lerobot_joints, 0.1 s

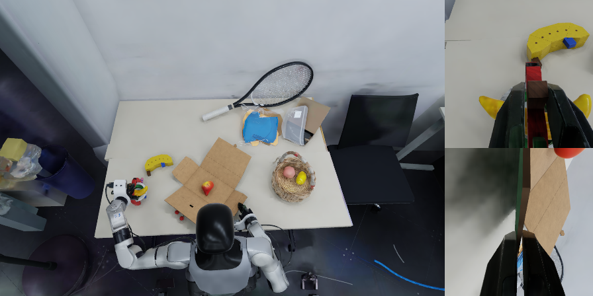R joints 18 -21 9 -39 -86 -11 27, 230 -105 41, 84 32 -44, 31 39 87, 2. L joints -5 76 32 11 -52 46 -32, 316 381 146, 85 -7 -52, -8 -100 1, 14. Camera -118 -13 1174, 50 -2 -86, -5 -100 -1
{"right_j1.pos": 18.3, "right_j2.pos": -20.6, "right_j3.pos": 9.4, "right_j4.pos": -39.5, "right_j5.pos": -86.4, "right_j6.pos": -11.3, "right_j7.pos": 26.6, "right_grip.pos": 3, "left_j1.pos": -5.3, "left_j2.pos": 75.6, "left_j3.pos": 32.4, "left_j4.pos": 10.8, "left_j5.pos": -52.0, "left_j6.pos": 45.8, "left_j7.pos": -31.6, "left_grip.pos": 17}

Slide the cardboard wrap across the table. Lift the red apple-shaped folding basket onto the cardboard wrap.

{"right_j1.pos": 11.1, "right_j2.pos": -28.8, "right_j3.pos": 4.2, "right_j4.pos": -33.1, "right_j5.pos": -75.1, "right_j6.pos": -17.3, "right_j7.pos": 25.1, "right_grip.pos": 0, "left_j1.pos": -7.9, "left_j2.pos": 77.4, "left_j3.pos": 35.4, "left_j4.pos": 4.9, "left_j5.pos": -57.0, "left_j6.pos": 53.3, "left_j7.pos": -26.1, "left_grip.pos": 0}
